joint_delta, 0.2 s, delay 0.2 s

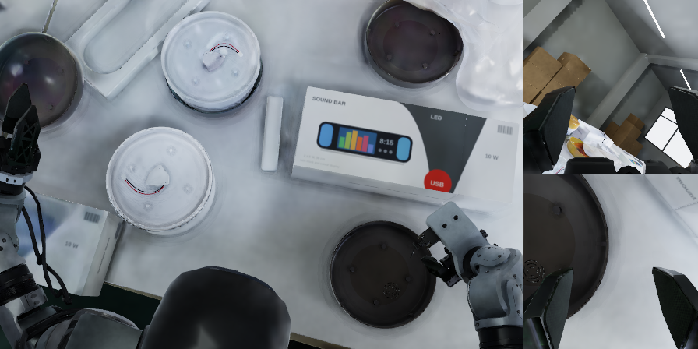R joints -35 -74 28 -2 27 44 54, 259 -262 78, 19 25 -95, 78 -63 0, 56. L joints 0 37 50 4 -90 28 -48, 251 352 281, 84 -15 53, -49 -62 61, 69. Camera 105 -11 978, 20 6 -98, 30 -96 0

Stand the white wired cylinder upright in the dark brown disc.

R495483488485513513511499 L498500502500502503500501
